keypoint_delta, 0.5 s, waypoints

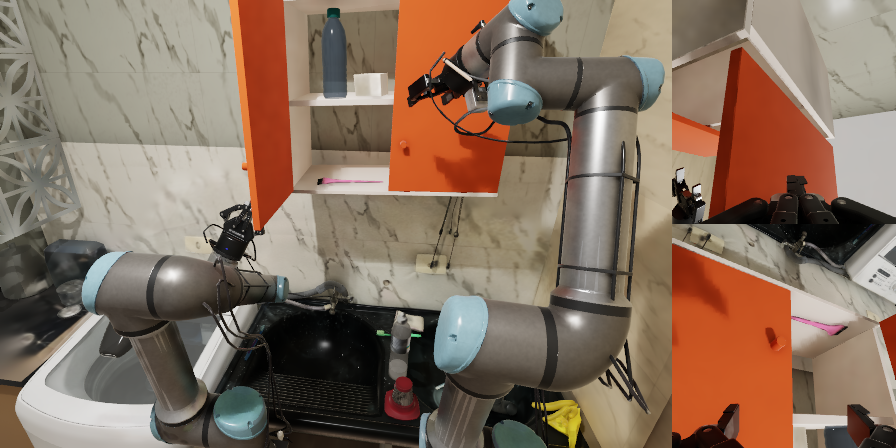R 207 83 867, -32 50 81, -93 1 -37, 88. L -213 323 883, 44 -82 37, -89 -42 14, 0. Camera 996, 0 41 91, 100 0 0

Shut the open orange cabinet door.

R499500501501501499501500499 L538485493508502493500498495
